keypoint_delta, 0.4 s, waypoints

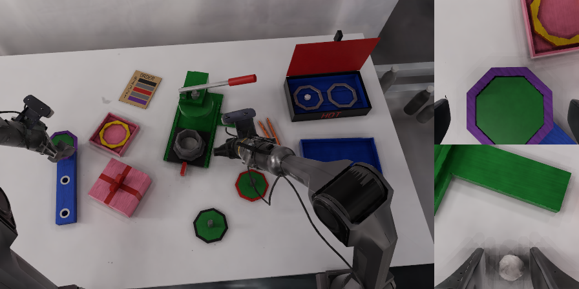R 59 847 396, -10 86 50, 98 0 20, 35. L -413 782 379, 24 91 33, 81 0 -59, 95. Camera 860, 0 91 42, 100 0 0

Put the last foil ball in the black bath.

R499500501525501504477501494 L500501501504499497497500502
